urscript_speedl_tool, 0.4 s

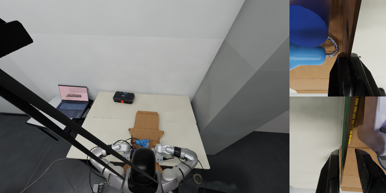R 117 942 312, 7 94 33, -100 5 7, 21. L -121 944 327, 2 94 35, -100 -1 9, 2. Camera 1034, 0 72 69, 100 0 0

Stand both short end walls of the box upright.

speedl(in_tool([-0.010, -0.001, -0.030, 0.00, -0.01, -0.01]), a=5) # right
rq_move(187) # right
speedl(in_tool([0.000, 0.000, 0.000, 0.00, 0.00, 0.00]), a=5) # left
rq_move(255) # left
